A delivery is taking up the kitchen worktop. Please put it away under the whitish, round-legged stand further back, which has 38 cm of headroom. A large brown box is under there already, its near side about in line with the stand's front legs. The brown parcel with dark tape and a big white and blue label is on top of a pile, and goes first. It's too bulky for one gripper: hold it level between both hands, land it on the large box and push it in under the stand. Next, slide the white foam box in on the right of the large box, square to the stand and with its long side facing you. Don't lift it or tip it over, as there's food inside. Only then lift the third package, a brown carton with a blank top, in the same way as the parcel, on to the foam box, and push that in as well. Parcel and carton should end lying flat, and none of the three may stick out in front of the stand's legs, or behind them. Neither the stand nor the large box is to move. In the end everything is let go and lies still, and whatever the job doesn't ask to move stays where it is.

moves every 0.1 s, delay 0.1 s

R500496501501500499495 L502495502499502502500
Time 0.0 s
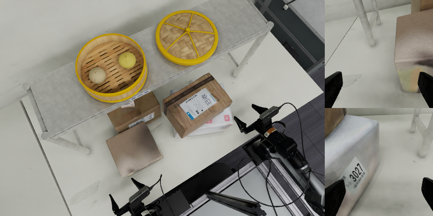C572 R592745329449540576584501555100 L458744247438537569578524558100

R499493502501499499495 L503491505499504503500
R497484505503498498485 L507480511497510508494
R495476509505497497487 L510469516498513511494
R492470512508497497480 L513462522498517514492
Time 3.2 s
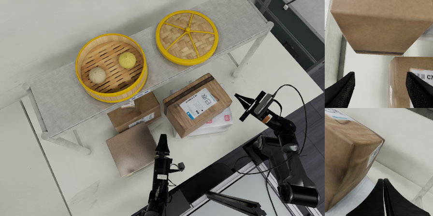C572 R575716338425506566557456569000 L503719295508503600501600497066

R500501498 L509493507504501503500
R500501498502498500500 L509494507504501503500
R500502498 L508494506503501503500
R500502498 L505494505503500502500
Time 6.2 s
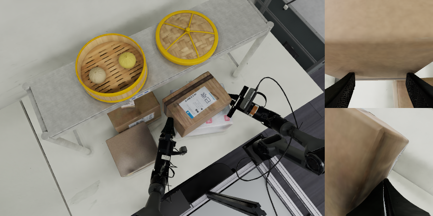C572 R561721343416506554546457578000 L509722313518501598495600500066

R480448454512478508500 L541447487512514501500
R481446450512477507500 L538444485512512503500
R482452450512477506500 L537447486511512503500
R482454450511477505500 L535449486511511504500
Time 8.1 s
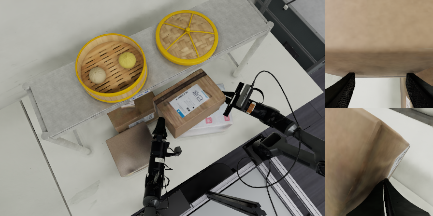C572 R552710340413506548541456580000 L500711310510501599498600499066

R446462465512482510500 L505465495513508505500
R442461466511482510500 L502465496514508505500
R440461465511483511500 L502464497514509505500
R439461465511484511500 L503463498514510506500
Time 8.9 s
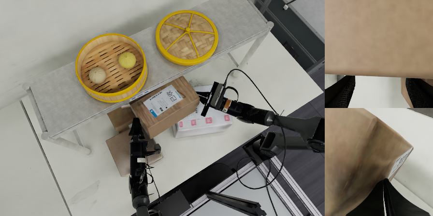C572 R525712339410509542535456583000 L473711310493501600498600499066

R457458466510489512500 L522462504514515506500
R454458466510489511500 L519463505514515506500
R446458466509490511500 L509463506514513506500
R445458465509490511500 L507465507513513506500
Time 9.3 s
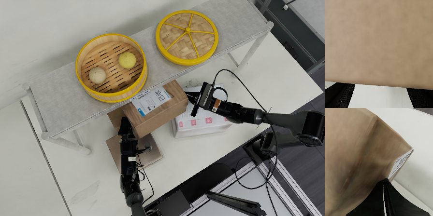C572 R517712339410508543535456583000 L464711310489500599498600500066

R445459465508491511500 L506467508512513506500
R445461465508492510500 L506470510512513507500
R452461465508492510500 L513471509511513506500
R460466464508491510500 L522478509511514506500
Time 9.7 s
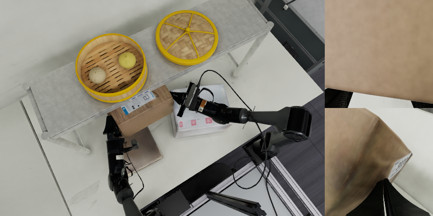C572 R502712339410508544536455582000 L449709311482498598497600502066

R466472463507490510500 L529485510510515505500
R472480463507490509500 L535493510508517505500
R476488461506489507500 L539501510506517504500
R479485460506489506500 L542499509505516502500
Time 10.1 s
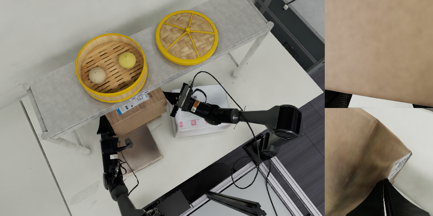C572 R498714340411505545538455581000 L445710312481495598495600504066

R481489460505489503500 L543501509503516501500
R481492460504488501500 L544503508501515501500
R482493461504488501500 L544504508501516500500
R482493462503489501500 L544504508501516500500
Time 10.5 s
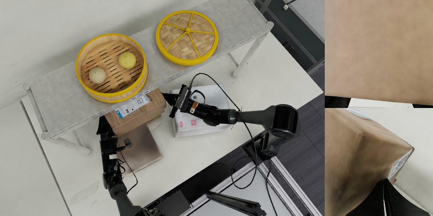C572 R497716340411505545538455581000 L444713312481495598495600504066

R482495462504489500500 L544505508500516500500
R482495462504489500500 L544505508500516500500
R482497462503489499500 L544506508499515500500
R482500462503488498500 L543508508499515499500
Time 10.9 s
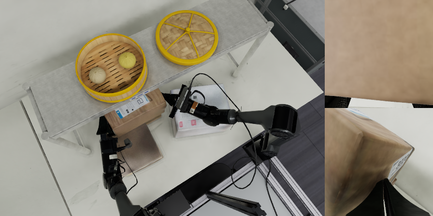C572 R497717340411505545538455581000 L444713312481495598495600504066

R483503462502488498500 L543510508498515499500
R483503462502489497500 L543511508498515499500
R483503462503489497500 L543510508498515499500
R482502462503488497500 L543510508498515499500
R482502462503489497500 L543510508498515499500
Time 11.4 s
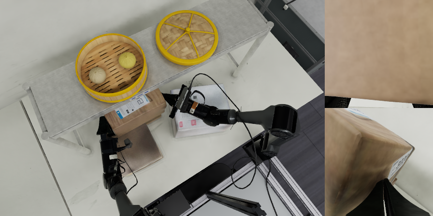C572 R497717340411506545538455581000 L444713312481495598495600504066

R482502462503489498500 L543510508498515499500
R482502462503488498500 L543510509498515499500
R482502462503488498500 L543510509498515499500
R483502462502489497500 L543509508498515499500
R483502462503489497500 L543509508498515499500
R485501468502490497500 L535510507498512498500
R488500475502492498500 L528510505498510498500
R496499485501495499500 L515510500497505497500
R503498494500498499500 L502510494497500496500
R503498494 L502510494497500496500
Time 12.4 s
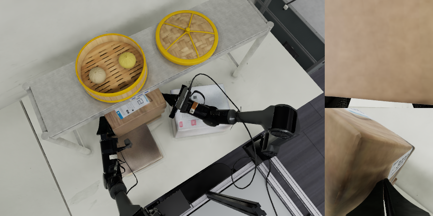C572 R497717339411505545538455581000 L444713312481495598495600504066

R512498488499498499500 L502510481497497496489
R522496483499498499500 L501509468497494496489
R526496472498496499500 L507507459498494496471
R525496464498494500500 L513506456499494496476
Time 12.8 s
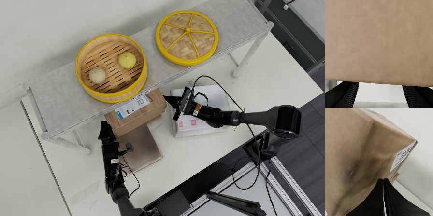C572 R503719335410509542534454582000 L445716304477498597499600502045

R522497462498493500500 L517505460499495497488
R511497461498492501500 L525505468500499497480
R502496460498492502500 L532505476501502497481
R484493466499492503500 L537505493500508497482
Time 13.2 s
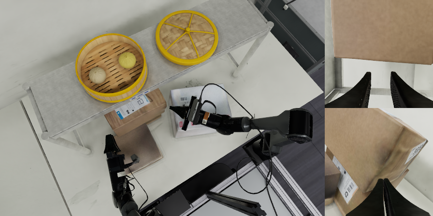C572 R508721323407512534525455585000 L452717294474498596501600502015

R472491472499494504500 L540503507500513497491
R475490483499496504500 L529501510500511498500
R476490493500498504500 L519501513500508498496
R478490502500501504500 L511501517499507498500
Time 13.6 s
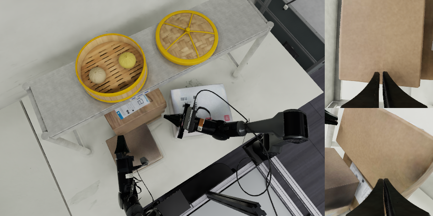C572 R501722317405512529521456587000 L461717296484498599503600502002

R480491513500503504500 L501501521499505499500
R483490521500504504500 L491501522
R485490525500504504500 L487502523
R486490527500504503500 L487502523499500499500
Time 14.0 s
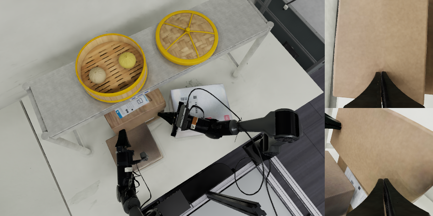C572 R495722320406510532524456586000 L461717302489498599504600502000

R488491522500503503500 L489503519
R489492518 L490503516498498500500
R490493515 L491504514498498500500
R491494513500501501500 L491504513498498500500
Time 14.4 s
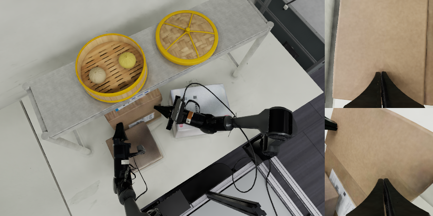C572 R491721327407509535528455585000 L458716309490498599505600503000

R492494512 L491504510497498500500
R493494510 L492505509497498500500
R494494508 L494505506497499500500
R495493508 L494506506
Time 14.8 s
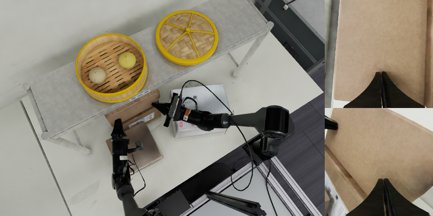C572 R489721330407509536528455585000 L457716312490498599504600502000

R494493506 L493505507
R494494507500500502500 L493505507
R495494505 L495505505
R497494503 L496506502
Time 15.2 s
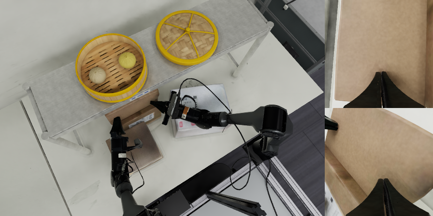C572 R488722332407509536528455585000 L456716314490498599504600502000

R498492502 L497506501
R499491502 L497506501
R499492502 L497505500
R499493501 L497505500
R499494501 L498505500
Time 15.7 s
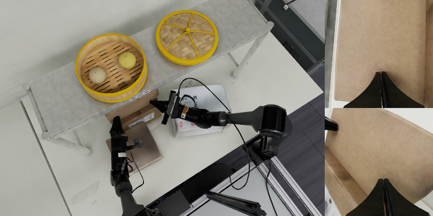C572 R487721332407508536528455585000 L455717315490499599504600502000

R500495501 L499503500
R500497500
R501498500
hold
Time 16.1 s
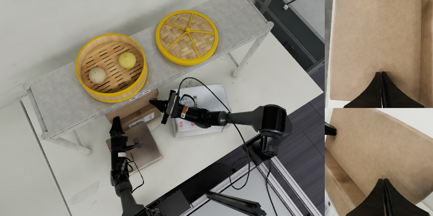C572 R487721333407507536529455585000 L455718315489501599504600500000

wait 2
R506499494500500499500 L506499496
R511500488500499497500 L512499492
R523504481499497494500 L525500489499501499500
R531509475498496491500 L536500488498502498500
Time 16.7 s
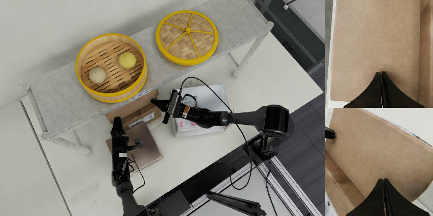C572 R489719332407507536529455585000 L457718314489501599505600500000

R533511472498495490500 L538501489497502498500
R534512472498495490500 L539502490496503498500
R537512473498495490500 L539502491496503499500
R539513474499495489500 L540502492496504499500
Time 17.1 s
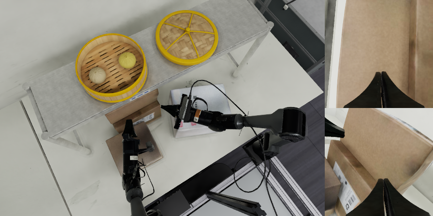C572 R502720325407517532521455587000 L471718311493505600507600495000

R528512479499496492500 L528502494497503499500
R528512479499496492500 L528502493497503498500
R532513478499496491500 L533502492497504498500
R538515476498496490500 L540502491497505498500
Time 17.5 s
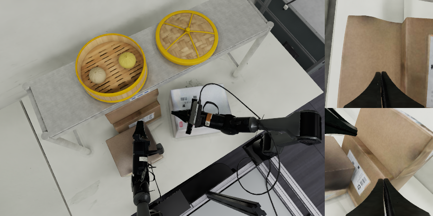C572 R511721320407523529516454588000 L481719310497508600508599492000

R528514481498496491500 L528502492498503499500
R529514481498496491500 L527504491498503499500
R532515480498495491500 L530506490498504498500
R539516476498494490500 L537508488497506498500
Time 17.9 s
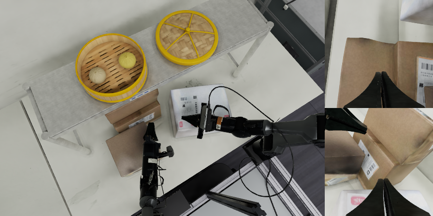C572 R523722314408531525509455589000 L493720308503512599510599488000

R529515481498495492500 L526506490498504498500
R530516482498495491500 L524509489497503499500
R533517482498495491500 L525513487496503499500
R539518479498494490500 L529517485495504499500
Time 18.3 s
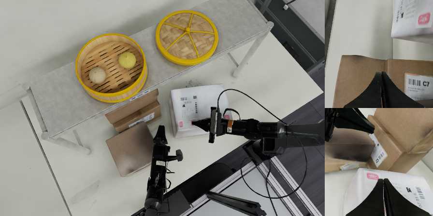C572 R533724310410537521503456590000 L502723306508515599511598484000

R530517483498495492500 L520513488497503499500
R530519484498495492500 L516516489497503501500
R533520485498495491500 L516521489497503502500
R540523484498494490500 L520527487495504502500
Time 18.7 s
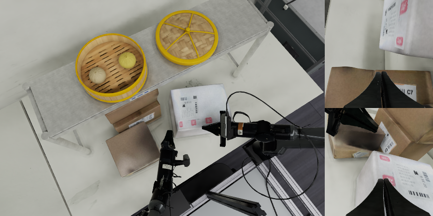C572 R543727305411543516496458591000 L510728302513520597511597478000

R530520487498495492500 L513521490497502502500
R529524491499496491500 L512522492497503502500
R531527493499498491500 L512526492497504503500
R536533493499498489500 L516532491496505503500
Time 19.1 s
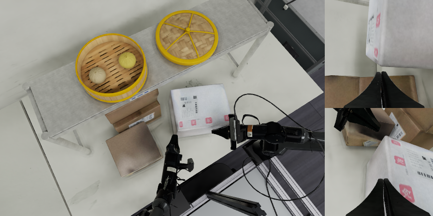C572 R554732302414549513490459590000 L515736299516526595508596473000

R527527493499498491500 L511523493497503501500
R522527495500498491500 L512521495498503500500
R518528496500498491500 L511520497498503500500
R517529497500499491500 L512521497498503500500
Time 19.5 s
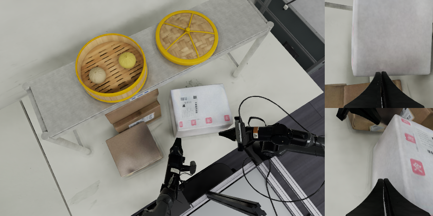C572 R563740302418556513486459590000 L520746297519532593505594467000

R515526497499499492500 L510518497498503500500
R513522497499499494500 L510514497499503500500
R510518496499499495500 L508510497500503500500
R508516496499499495500 L507507497
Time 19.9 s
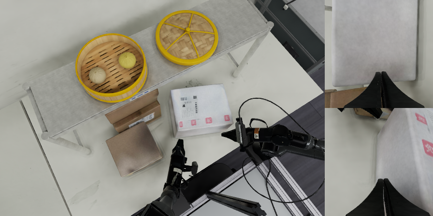C572 R567745302422561514484459590000 L522751297520535592504593464000

R507515496498499496500 L506506498500502500500
R507515497498499496500 L506506498
R507516497499499495500 L506506499500502501500
R506515496499498495500 L506505500
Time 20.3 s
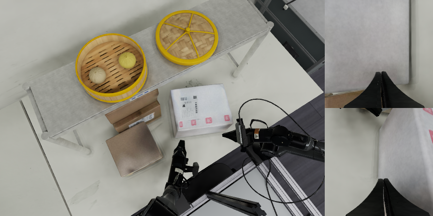C572 R568748302423563514484459590000 L524754296521537591502592462000

R505513495498498496500 L505502500
R504511495498498497500 L504499501
R503509495498498497500 L502497501
R503508496498499497500 L501496502
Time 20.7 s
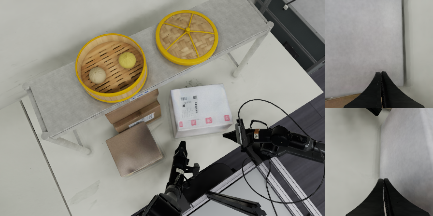C572 R569750302424564514483459590000 L525756296522538590500592461000

R502507496498499498500 L501495502
R502507496498499498500 L501496501
R502506496 L501496501
R501505497 L501496501
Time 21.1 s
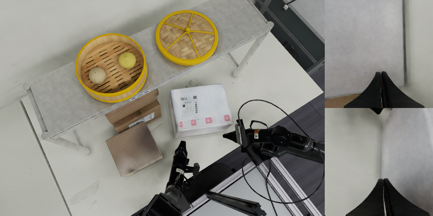C572 R570751302425564513482460590000 L525756296522537590501593462000

R501503498 L501498500
hold
hold
hold
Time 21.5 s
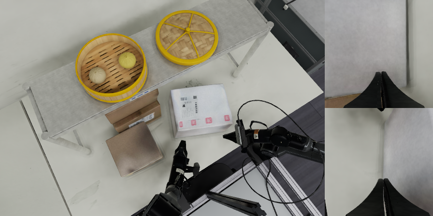C572 R570751301425565513481461590000 L525755296522536591502593463000

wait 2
R499500505499502498500 L500500505
R498500510499504497500 L499500510500498500500
R497498519498508496500 L499500518501496499500
R495495527498512496500 L497501524501495499500
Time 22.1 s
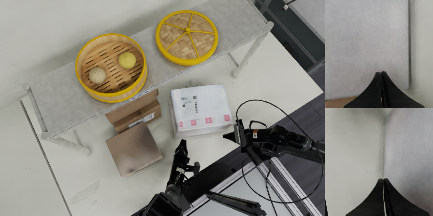C572 R570753303428568513482463591000 L526755298522535591502593464000

R496492532500513497500 L497501523501495499500
R497491534501513498500 L497500521501496499500
R499491539503514498500 L500500519
R500492543504514498500 L502500520501498500500
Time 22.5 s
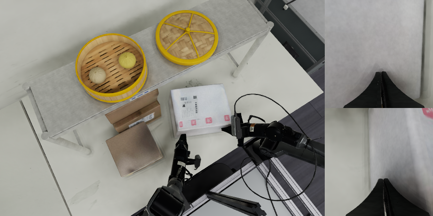C572 R569752311434572520492467594000 L526755305518533593505594466000

R499491549505515497500 L502500524
R499490554506515497500 L502500526
R497489558506514497500 L501500528501498501500
R496489561507512497500 L501501529
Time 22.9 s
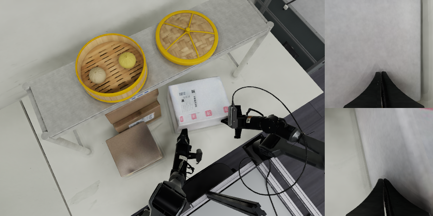C572 R570753323443578527503469595000 L528755313517531593506594467000

R494488562509510497500 L498501530502498502500
R492487562509509497500 L496501530502498502500
R489487562510508498500 L493501532501497502500
R487488561510506498500 L490501534501496502500
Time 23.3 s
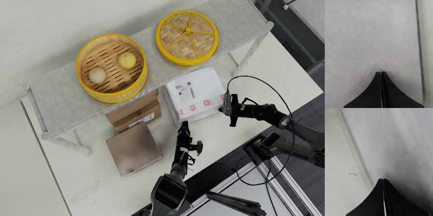C572 R568754335450581530506468595000 L528755321516529594507595470000

R485489559511504498500 L486501536501496502500
R485489555512502498500 L483502535501495502500
R488489545511501499500 L484502528501496502500
R489490539511500499500 L485502524500496502500
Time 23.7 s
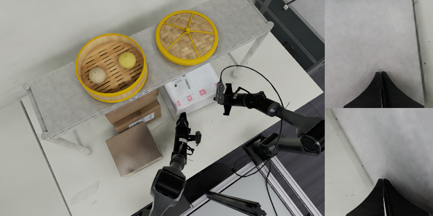C572 R563755350454582535506464593000 L526756333512527596507596473000

R490490534510500500500 L486502521500497502500
R491490532509500500500 L486503520500497502500
R492490529508500500500 L487502517500497502500
R493489527508501501500 L488502515499497502500
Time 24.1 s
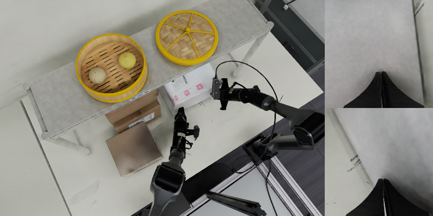C572 R560755356455582536502461592000 L524756338510526596506596474000

R495489524507502502500 L489502512
R495489523507502501500 L489502511
R495490522507502502500 L489502511
R495490523507502502500 L488502511500498502500
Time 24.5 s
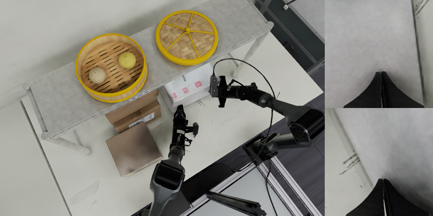C572 R559756358455582536500460592000 L523756341510526596506596474000

R495490522508502501500 L488502510
R497489519507502502500 L489502507
R498489517506503502500 L490501505
R498489516506502502500 L491501504
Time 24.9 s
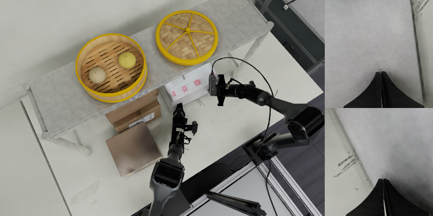C572 R558756360455582537499459591000 L522757342510525596505596474000

R498488516506503502500 L491501504
R499489515506503502500 L491501504
R499489514506503502500 L492501503
R499490511505502502500 L494501502
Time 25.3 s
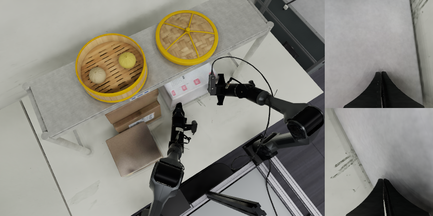C572 R557755361455581538500457590000 L521757343509525596504596474000

R500493508503501501500 L496500501
R500495504
R500497502
L502500499
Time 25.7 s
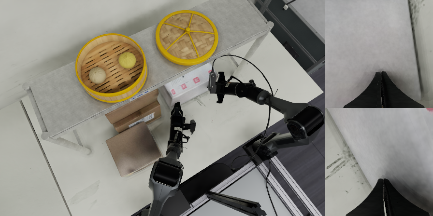C572 R557754364455579541502454589000 L519757344507526596504596474000

L502500499
L502499499
L502499499
L502499499
hold
R501499494 L502497495499501500500
R502499489 L503494490
R498500482499501503500 L498483482497502500500
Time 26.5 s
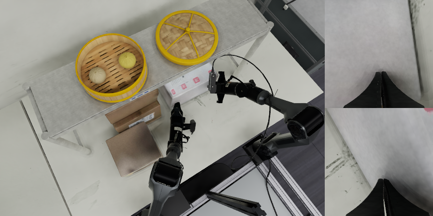C572 R557753364455579542503454589000 L519757343507526596505596473000

R494503475498500504500 L494472476496502500500
R493508473497499503500 L495473479496503500500
R491512469494499502500 L491472480497503500500
R490515468493499502500 L486472480498503499500
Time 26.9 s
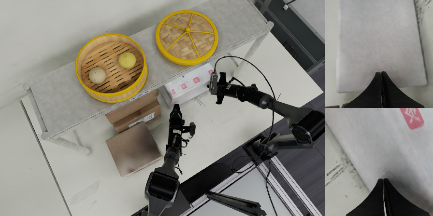C572 R555749361451574547509450586000 L517748337508529595506595470000

R488515467493499503500 L483469477498503499500
R493515473494498501500 L489479483499503499500
R492515472494498501500 L487481482499503499514
R491515470493498502500 L483480480500503499507
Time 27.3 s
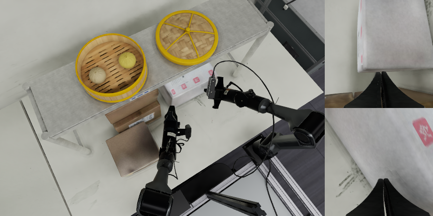C572 R551749357448571547513452587000 L511739332510529595507595470003

R488515467493498503500 L479476476500503498500
R487515466493499503500 L474476475
R487515466494499504500 L473479475501502499506
R488515466494499504500 L471481475501501500506
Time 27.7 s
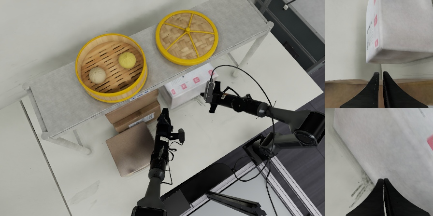C572 R545749350444568547516454587000 L502730326511527596509595471006

R488515466493499504500 L469485475501500501512
R488515466493498504500 L468488475500499502509
R488516466494497504500 L467491475500498502505
R488517466494497503500 L466494475499497502509
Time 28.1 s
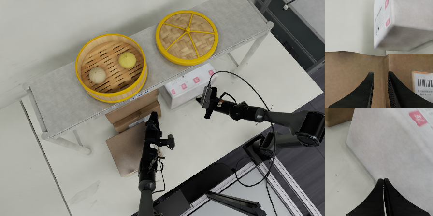C572 R540749345439564547522457588000 L492724319509525596509596474017

R489518466494498503500 L465496476499496502509
R490520467494498502500 L465498476499496502505
R491521467494499502500 L465500476498496502510
R491521467493499502500 L466501476498496502509
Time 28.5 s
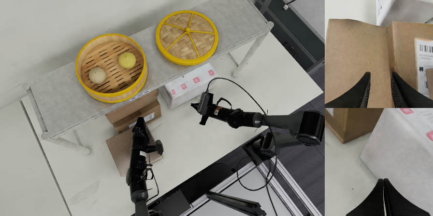C572 R534748337433558545525460588000 L478722312501526597508596474028

R491521468494499502500 L467501476498496502505
R491521468494500502500 L468503475498496502510
R492521468494500502500 L469505474497496501510
R492521469494500502500 L470506473497496501505
